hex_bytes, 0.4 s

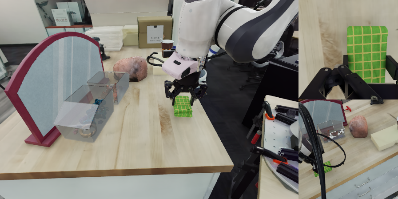R 121 327 456, 2 98 21, 100 0 -8, 63. Camera 393, -1 56 83, 100 1 0

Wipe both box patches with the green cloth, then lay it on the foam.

7A58CF9AC7FF8007FDB98
